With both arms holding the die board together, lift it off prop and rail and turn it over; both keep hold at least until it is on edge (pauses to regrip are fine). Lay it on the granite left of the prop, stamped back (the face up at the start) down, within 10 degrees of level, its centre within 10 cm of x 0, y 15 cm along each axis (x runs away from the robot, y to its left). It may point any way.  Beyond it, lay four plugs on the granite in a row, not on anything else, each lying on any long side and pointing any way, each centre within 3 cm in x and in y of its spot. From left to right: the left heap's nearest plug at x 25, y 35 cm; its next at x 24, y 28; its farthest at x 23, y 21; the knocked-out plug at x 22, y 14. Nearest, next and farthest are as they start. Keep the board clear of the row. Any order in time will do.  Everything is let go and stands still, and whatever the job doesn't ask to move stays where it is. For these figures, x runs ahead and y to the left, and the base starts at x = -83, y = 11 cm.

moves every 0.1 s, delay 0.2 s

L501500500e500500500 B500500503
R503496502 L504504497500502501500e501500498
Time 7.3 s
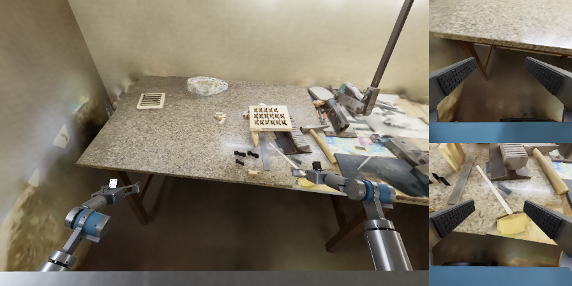C545 R601692400499568573600501500092e605643257 L404700387501565576600497502092e399645240 E500545

R504496502 L508505497500504502500e501500497
R503498502 L512505496500505502500e502500497
R502498502 L515505496500507503500e503500496
R502497502 L518506495501509504500e503500495
R501499501 L522505495502510504500e503500493
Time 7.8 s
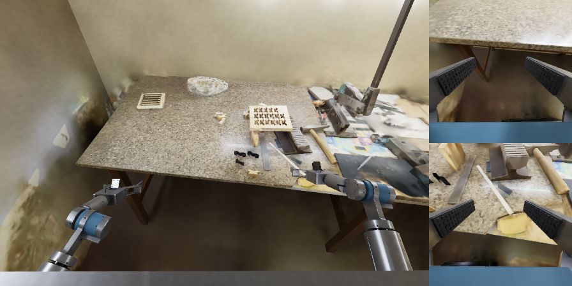C545 R601692400499568573600501500092e605643257 L407700387504564577600500495092e399645239 E500545

L525505494502510504500e504500493
L528505493502511505500e504500493
L529504492503513506500e504500492
L531503491504514506500e505500491
L533503491505514506500e505500490
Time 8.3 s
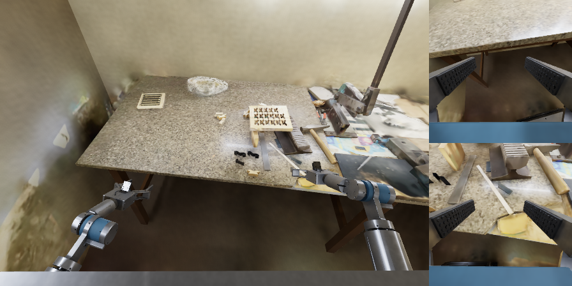C545 R601692400499568573600501500092e605643257 L421701385514561578596510475092e400645237 E500545

L534502491506514506500e505500490
L534500490507514507500e505500490
L534499488507513507500e506500489
L535498488508513507500e506500489
L535497488509513508500e506499489
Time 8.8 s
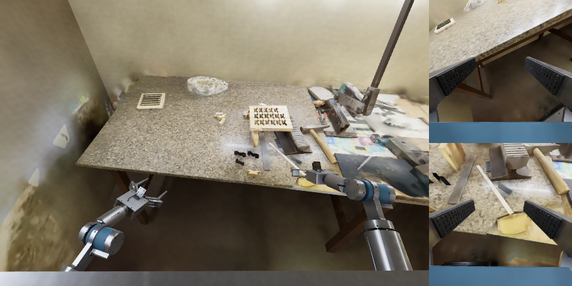C545 R601692400499568573600501500092e605643257 L439699382528554579583528452092e403645232 E500545

L533496487509513508500e506499489
L532495487510512508500e506499489
L531493487511511508500e506499488
L530492487511511509500e506499488
L528492487511509508500e507498489
